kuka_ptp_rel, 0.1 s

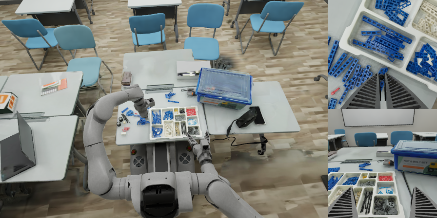R joints -167 -43 22 -164 40 -8 -35, 362 -249 158, 93 2 -37, 2 -100 -3, 119. L joints -31 13 138 -78 -94 49 -30, 548 95 55, 2 -8 -100, -90 -43 1, 9. Camera -129 -33 1271, 53 -1 -85, -5 -100 -3

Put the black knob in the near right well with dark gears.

L: PTP_REL {A1 0.21, A2 -0.82, A3 -1.20, A4 -0.48, A5 -1.66, A6 0.36, A7 1.97}
L: GRIP(7.2)
